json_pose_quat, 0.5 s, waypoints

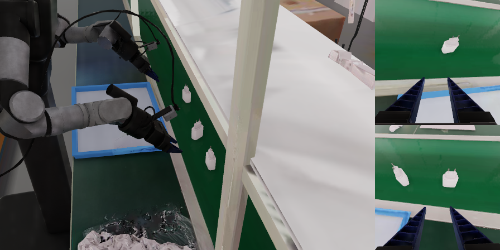R 428 -299 83, 75 14 -64, 15 -99 -4, 50. L 439 190 90, 69 -13 -71, -4 -99 15, 49. Camera 234 -1228 843, 19 79 -58, 97 -23 1
{"right": {"position": [0.428, -0.299, 0.083], "rotation": [0.048, -0.904, -0.062, -0.419], "gripper": 0.050}, "left": {"position": [0.439, 0.190, 0.090], "rotation": [0.076, 0.925, 0.007, 0.372], "gripper": 0.049}}

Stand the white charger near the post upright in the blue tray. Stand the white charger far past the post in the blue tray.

{"right": {"position": [0.444, -0.309, 0.079], "rotation": [0.028, -0.908, -0.035, -0.416], "gripper": 0.066}, "left": {"position": [0.457, 0.165, 0.084], "rotation": [0.043, 0.922, 0.009, 0.385], "gripper": 0.067}}
